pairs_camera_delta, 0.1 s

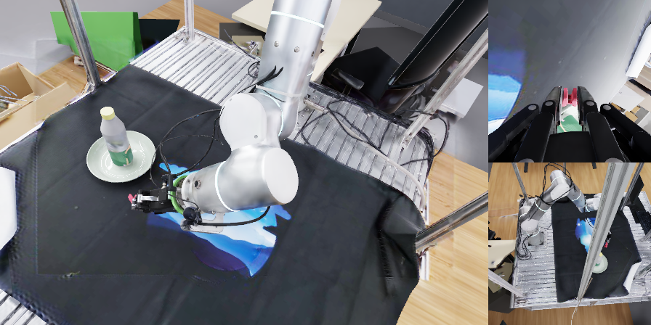R -270 113 781, -77 21 61, -64 -23 -73, 14. Camera 800, 12 -59 -80

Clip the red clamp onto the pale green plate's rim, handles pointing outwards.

position x=-9 y=-19 z=+0 rotation rx=-11.4 ry=+0.2 rz=+8.8 grip=-14
